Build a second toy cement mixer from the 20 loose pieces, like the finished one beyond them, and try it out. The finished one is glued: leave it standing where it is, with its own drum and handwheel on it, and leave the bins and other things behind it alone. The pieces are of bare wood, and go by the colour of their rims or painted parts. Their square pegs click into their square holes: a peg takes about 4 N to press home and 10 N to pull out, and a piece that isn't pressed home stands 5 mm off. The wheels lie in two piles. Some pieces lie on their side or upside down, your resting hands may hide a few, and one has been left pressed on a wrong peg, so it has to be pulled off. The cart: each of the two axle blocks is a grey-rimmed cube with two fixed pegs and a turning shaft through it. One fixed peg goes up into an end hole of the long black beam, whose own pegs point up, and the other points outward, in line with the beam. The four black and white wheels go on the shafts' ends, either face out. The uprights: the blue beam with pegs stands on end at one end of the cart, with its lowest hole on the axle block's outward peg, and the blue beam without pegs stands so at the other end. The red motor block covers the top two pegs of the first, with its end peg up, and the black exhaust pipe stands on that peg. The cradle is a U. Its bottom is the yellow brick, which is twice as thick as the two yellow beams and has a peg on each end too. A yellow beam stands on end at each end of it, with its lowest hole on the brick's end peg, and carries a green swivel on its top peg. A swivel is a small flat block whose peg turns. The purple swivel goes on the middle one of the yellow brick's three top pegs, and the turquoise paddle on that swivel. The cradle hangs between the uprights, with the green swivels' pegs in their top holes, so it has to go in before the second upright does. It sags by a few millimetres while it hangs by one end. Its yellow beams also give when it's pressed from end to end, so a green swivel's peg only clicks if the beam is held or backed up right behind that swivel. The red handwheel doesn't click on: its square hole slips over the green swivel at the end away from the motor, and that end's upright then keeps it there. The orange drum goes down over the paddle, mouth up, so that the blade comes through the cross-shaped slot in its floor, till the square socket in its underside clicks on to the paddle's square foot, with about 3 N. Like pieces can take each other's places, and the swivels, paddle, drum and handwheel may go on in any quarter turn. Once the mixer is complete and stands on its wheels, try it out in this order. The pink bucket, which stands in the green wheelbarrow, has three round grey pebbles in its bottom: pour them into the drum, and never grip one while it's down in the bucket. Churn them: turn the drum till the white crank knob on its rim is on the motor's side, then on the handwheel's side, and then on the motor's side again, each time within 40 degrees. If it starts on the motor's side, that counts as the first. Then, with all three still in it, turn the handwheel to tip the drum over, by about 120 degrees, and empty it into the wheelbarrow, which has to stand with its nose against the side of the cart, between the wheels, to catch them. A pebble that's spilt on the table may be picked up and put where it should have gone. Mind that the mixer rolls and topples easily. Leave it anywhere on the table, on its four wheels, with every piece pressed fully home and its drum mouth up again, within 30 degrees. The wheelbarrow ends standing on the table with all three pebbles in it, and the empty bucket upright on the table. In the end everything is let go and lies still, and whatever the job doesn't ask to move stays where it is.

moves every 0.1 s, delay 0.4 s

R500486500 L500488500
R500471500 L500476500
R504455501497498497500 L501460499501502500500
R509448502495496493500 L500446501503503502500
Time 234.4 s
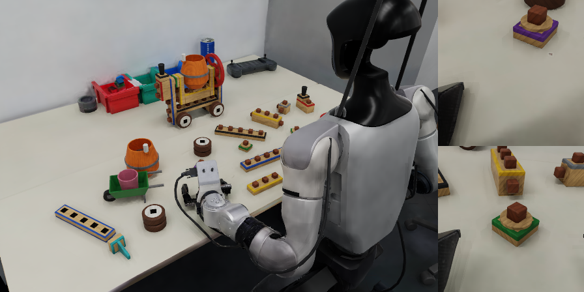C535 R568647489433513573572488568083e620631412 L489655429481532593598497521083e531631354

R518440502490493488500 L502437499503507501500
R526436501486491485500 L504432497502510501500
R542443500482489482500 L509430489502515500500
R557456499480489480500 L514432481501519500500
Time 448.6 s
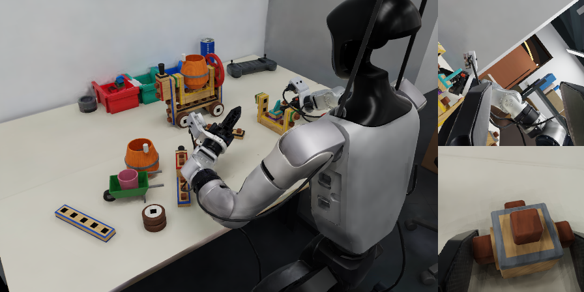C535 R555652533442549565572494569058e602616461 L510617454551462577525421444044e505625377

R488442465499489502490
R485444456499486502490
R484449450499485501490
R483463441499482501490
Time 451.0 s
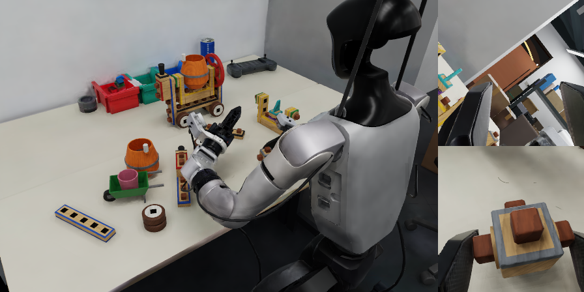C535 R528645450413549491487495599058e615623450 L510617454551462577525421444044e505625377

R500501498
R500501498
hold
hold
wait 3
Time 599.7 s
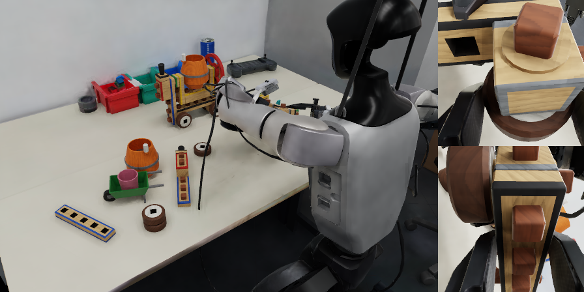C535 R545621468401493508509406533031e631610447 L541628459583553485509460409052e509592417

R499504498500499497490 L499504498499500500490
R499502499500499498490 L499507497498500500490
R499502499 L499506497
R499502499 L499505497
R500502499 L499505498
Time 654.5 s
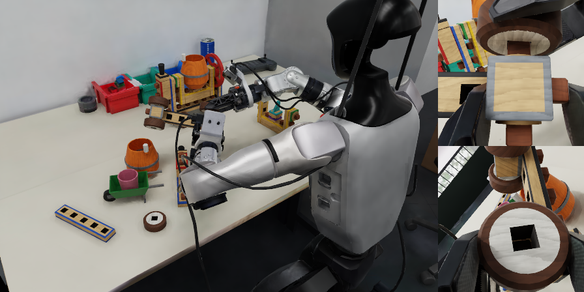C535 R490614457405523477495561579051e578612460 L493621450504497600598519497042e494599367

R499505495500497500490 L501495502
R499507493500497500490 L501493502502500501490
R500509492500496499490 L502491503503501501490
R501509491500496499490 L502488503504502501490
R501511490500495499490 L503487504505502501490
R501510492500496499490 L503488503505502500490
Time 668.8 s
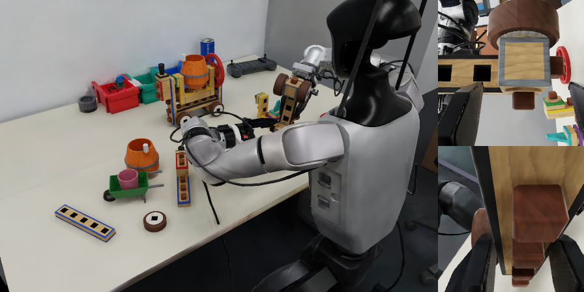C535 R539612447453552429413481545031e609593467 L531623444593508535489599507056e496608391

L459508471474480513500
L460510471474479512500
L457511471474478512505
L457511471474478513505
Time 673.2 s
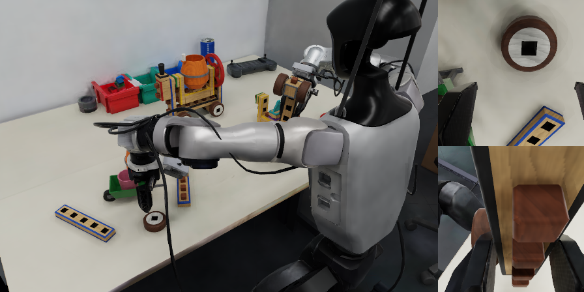C535 R539612447453552429413481545031e609593467 L461637398499600498506498400065e493580369

L502531498
L501527498
L500524499
L499520499
L498519499
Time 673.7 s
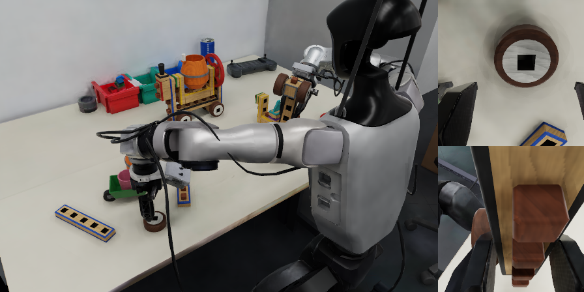C535 R539612447453552429413481545031e609593467 L462644397499600498506498400065e493582370

L498511499
L498505499
L499503499
L499503499
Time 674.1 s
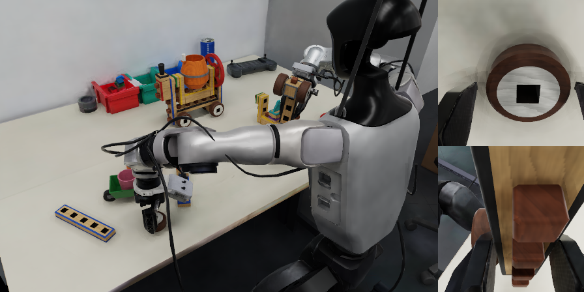C535 R539612447453552429413481545031e609593467 L463653397499600498505498400065e492585372

L499503498
L499503499
L499503499
L499503499
L499503498500500501460
L499503499500500501460
L500502500501500500460
L500502501501500500460
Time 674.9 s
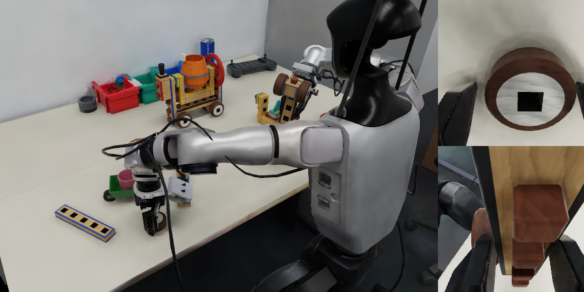C535 R539612447453552429413481545031e609593467 L463654397500600498505498400065e492586372

L501502501501500500460
L501502501501499500460
L501502501
L501502501
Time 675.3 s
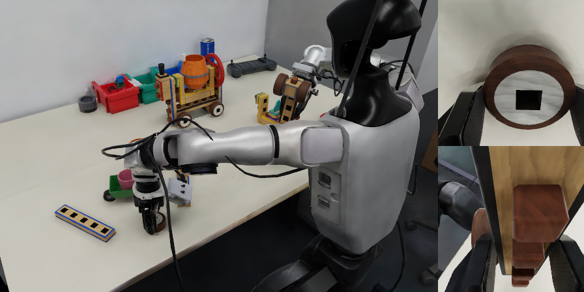C535 R539612447453552429413481545031e609593467 L462654397499600497505498400051e492586372

L501502501
L501502501
L501502501
L501502501
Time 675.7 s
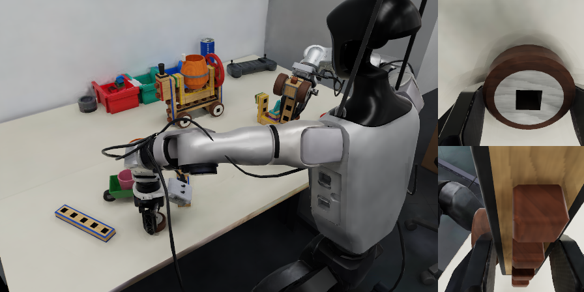C535 R539612447453552429413481545031e609593467 L462654397498600498505498400051e492585372

L501502501
L501502501
R495501498503497504490 L502488502501500499490
R491503495506494508490 L504475504
R485506493511489513490 L518465515506504493490
R481508492514487516490 L532464525511507488490
R479510490516485519490 L545463536516511482490
R478511490518484520490 L551460542518512480490
R477511489519483521490 L554458546519513478490
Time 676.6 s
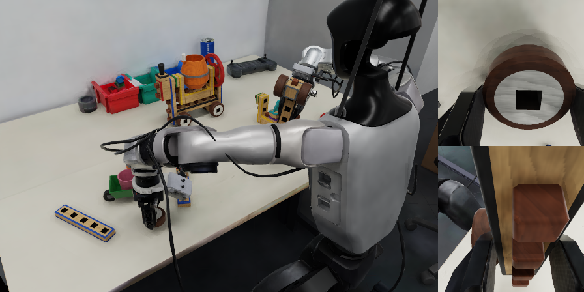C535 R537612445453552428411474539031e607594468 L463649398499600499505499400051e492583371

R477511489519483521490 L554456546520512478490
R477511489518483521490 L553456545520512479490
R478511489518483521490 L554456545520513479490
R478510490517484520490 L547463539517511482490
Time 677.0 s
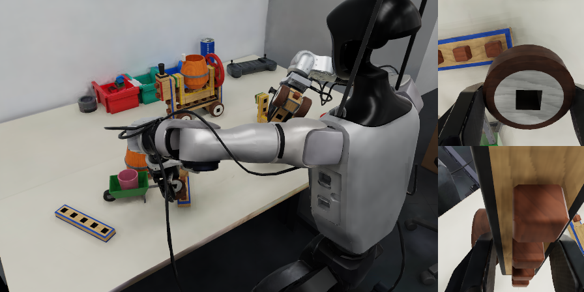C535 R530615440455555429416447513031e599599468 L478635410521596516494518402051e493580369

R480510490517484519490 L541469533514509484490
R482508491514487516490 L528485523509505490490
R486507492512489514490 L521497517506503495490
R491504495508493508490 L511501510503501498490
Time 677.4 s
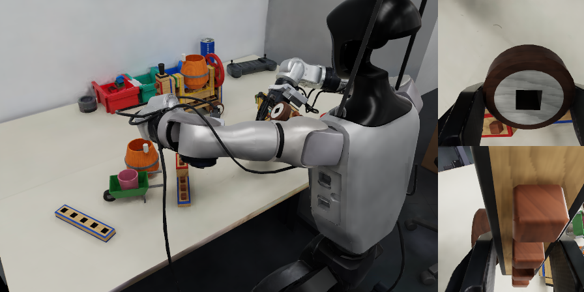C535 R523618435455557432432428484031e591603467 L494622424546584530487540409051e493579371

R496502497504496504490 L506501504
R498499498 L503498503e499505499
R499499497 L503498502
R499499497 L502496503
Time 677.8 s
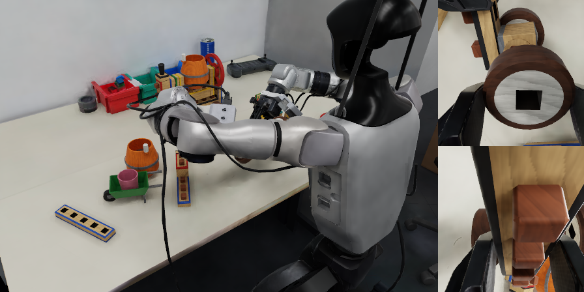C535 R519621432454560434448422465031e585604466 L501620430554577534487547413051e492580373

R499499497 L502494503
R499499497 L501496502
R499499497 L502497502
R499499497 L501497502
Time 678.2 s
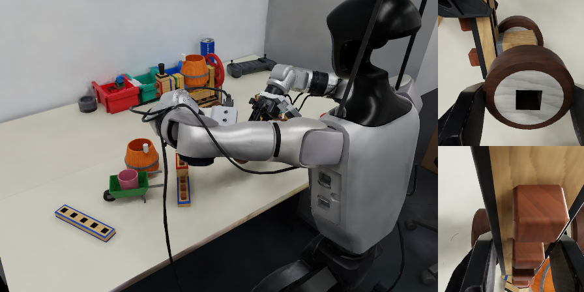C535 R519621433454560434449422464031e584604466 L502621430554577533488547412051e492581373

R499499498 L501497502
L502497502
L502497502
L502497502
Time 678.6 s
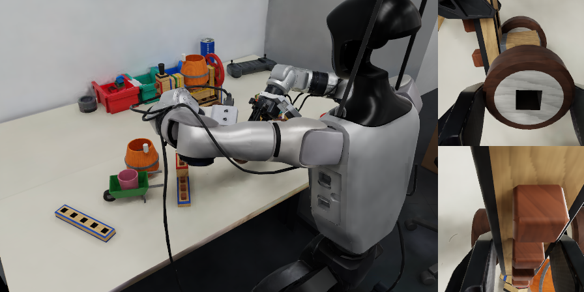C535 R518621433454560434449422464031e584604466 L502620430554577533487547413051e492581373

L502496502
L502496502
L502497502
L502496502
L501496502
L502496502
L502496502
L502496502
L501496502
L502496502
L501497502
L501497502
L501497502
L501497502
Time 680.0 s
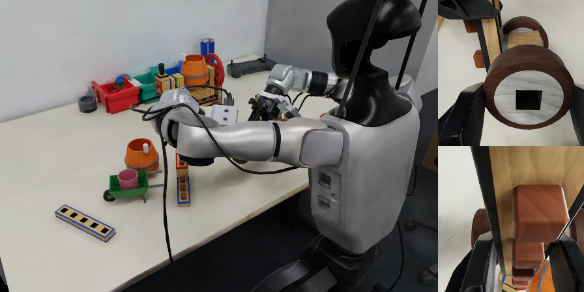C535 R518621432454560434450422464031e584604466 L502620430554577533487547413051e492581373

L504501503502502501490
L506505504503504502490
L507507504502504502490
L507506503501503501490
L506504503
L505504503
L504502503
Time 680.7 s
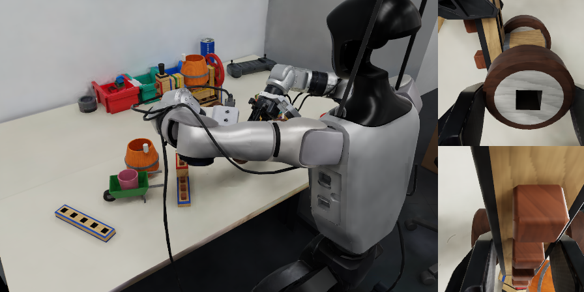C535 R518621432454560434450422464031e584604466 L503622431553578533484548414051e492581374

L502501502
L502500501
hold
hold
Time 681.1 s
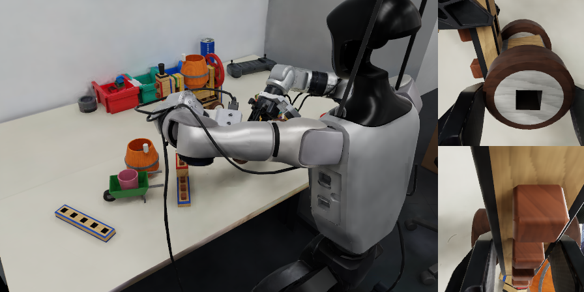C535 R518621432454560434449422464031e584604466 L504623432554578533483548414051e492582374

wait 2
R499497498500499502490 L503501501
R498494497 L505504501500502499490
R497492496499499503490 L506506501
R496489495499498504490 L507507500499503498490
R495489495498499505490 L506505499
R496490496498499504490 L503504499
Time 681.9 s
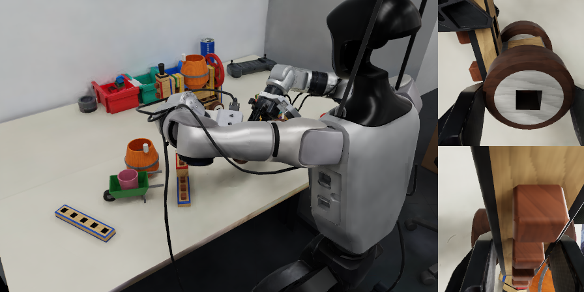C535 R518621432455560434449422464031e584604466 L505624432554578533483548414051e492582374

R496490495498499504490 L503503498
R496490495498499504490 L503503498
R496490495498499504490 L503503498
R496490495498499504490 L503503498
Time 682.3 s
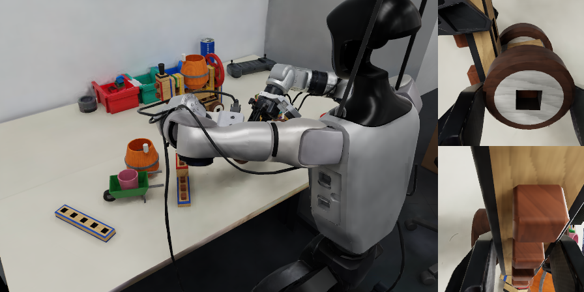C535 R518621432455561435449423463031e584604466 L506625433555577533482549415051e492582375

R496490495498499504490 L503503498
R496490496498499504490 L503503498
R497491496498499504490 L503503498
R499496499498500502490 L501501499500500500490
R501502501499501500490 L498499500500499501490
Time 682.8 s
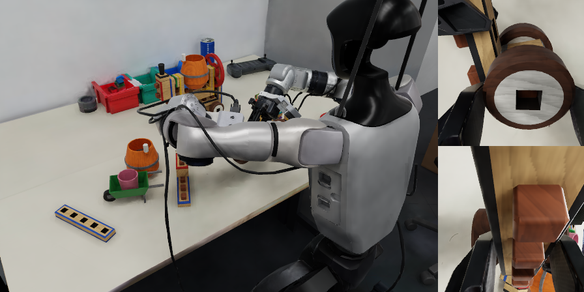C535 R518621432455561435449423463031e584604466 L506625433555577533482549415051e492582375

R501502501
R501502500
R501502500
R501502500
R501502500
R501502500
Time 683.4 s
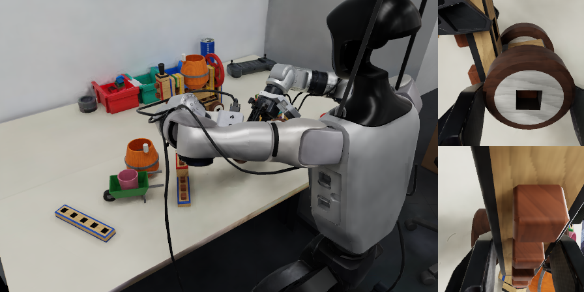C535 R518621432454560434449422464031e584604466 L505624433554577534483549415051e492582375

R501502500
R501502500
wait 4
L500500500500500500516
L500500500500500500516
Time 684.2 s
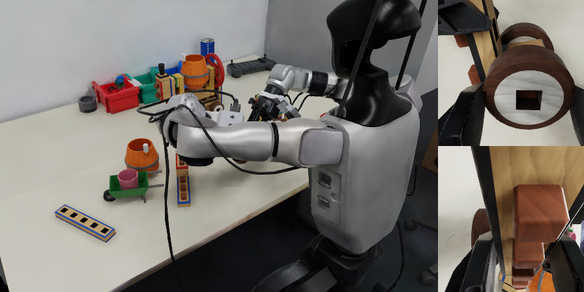C535 R518621432454560434449422464031e584604466 L505624433554577533482549415051e492582375

L500500500500500500514
R501502501 L501498501
R500502502 L501498501
R500502502 L501498501
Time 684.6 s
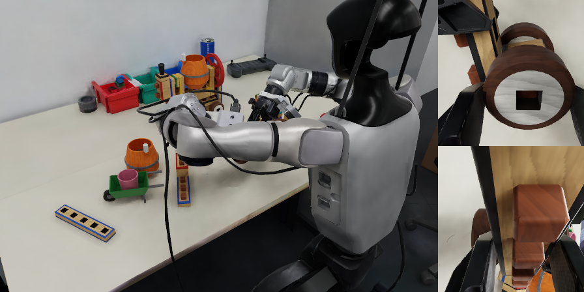C535 R518621432454559433450421464031e584604466 L505625432554578532482548414063e492582375

R500502502 L501498501
R500502502 L501498501
R500502502 L501498501
R501502502
